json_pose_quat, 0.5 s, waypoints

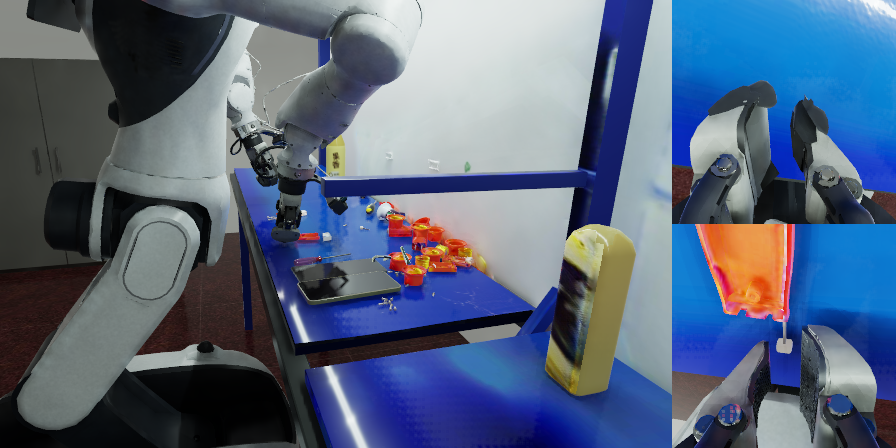R 171 -27 14, -12 21 -97, -9 -98 -20, 15. L 196 340 62, 39 -11 -92, 35 -90 25, 8. Camera 29 -947 324, 26 92 -29, 96 -27 1
{"right": {"position": [0.171, -0.027, 0.014], "rotation": [0.103, -0.992, 0.036, 0.065], "gripper": 0.015}, "left": {"position": [0.196, 0.340, 0.062], "rotation": [0.094, 0.958, 0.199, 0.183], "gripper": 0.008}}

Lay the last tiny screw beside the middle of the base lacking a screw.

{"right": {"position": [0.224, -0.001, 0.034], "rotation": [0.145, -0.988, 0.006, 0.048], "gripper": 0.012}, "left": {"rotation": [0.093, 0.958, 0.199, 0.184]}}
